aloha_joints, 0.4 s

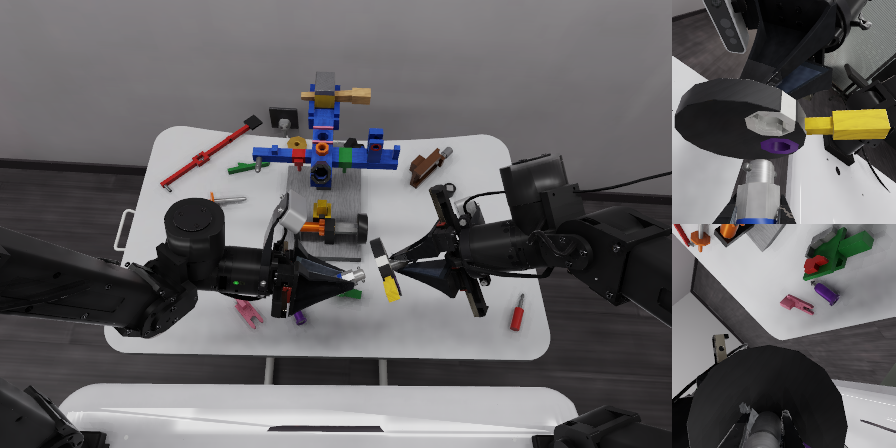R joints 20 72 40 -26 -43 77, 226 -98 191, 11 78 -62, -67 -40 -63, 14. L joints -36 97 25 57 53 -24, 201 -23 187, -2 -99 -15, -78 -8 62, 20. Camera 0 -1 700, 48 -2 -88, 1 -100 3
[-0.632, 1.696, 0.439, 1.002, 0.920, -0.423, 0.23, 0.353, 1.257, 0.698, -0.461, -0.752, 1.341, 0.16]

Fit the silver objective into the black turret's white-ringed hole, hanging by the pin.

[-0.652, 1.713, 0.470, 1.051, 0.912, -0.447, 0.00, 0.353, 1.257, 0.698, -0.461, -0.752, 1.341, 0.00]
